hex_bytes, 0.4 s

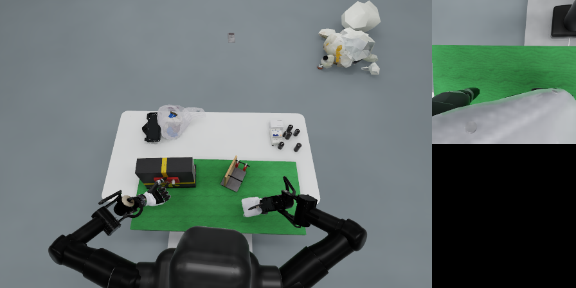R 200 1134 234, 30 92 -26, -95 31 -1, 68, tips -57 100 189, -60 185 202, -63 120 151, -83 124 141, -103 129 132. L -233 1111 383, 48 1 88, 2 100 -2, 68, tips 34 99 187, 36 198 196, 43 126 147, 64 131 139, 85 135 132. Camera 1286, 1 88 47, 100 -1 0

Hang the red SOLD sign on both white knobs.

80080080080080080032B80080080080080080080080080080080080080080080083F7D866A80180D8122B37FE7F17FE800800800800800800800800800800800800
